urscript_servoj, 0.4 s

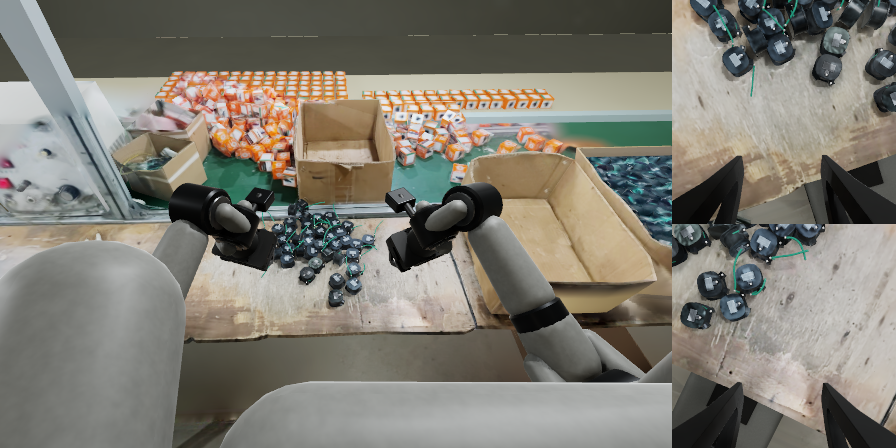R joints -2 16 -19 -122 34 89 19, 485 -76 167, 37 18 -91, 44 -90 0, 49. L joints 3 32 -1 -128 35 87 5, 483 217 167, 39 -11 -92, -29 -96 -1, 48. Torso joints 693. Base. Camera 63 61 696, 70 0 -72, 0 -100 0
servoj([-0.0263, 0.2804, -0.3363, -2.1365, 0.5990, 1.5550, 0.3357]) # right
rq_move(115) # right
servoj([0.0545, 0.5519, -0.0221, -2.2384, 0.6174, 1.5218, 0.0881]) # left
rq_move(118) # left
set_torso([0.693])
set_base([0.000, 0.000, 0.0000])

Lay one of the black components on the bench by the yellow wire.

rq_move(116) # right
rq_move(119) # left
set_base([0.020, 0.000, 0.0000])
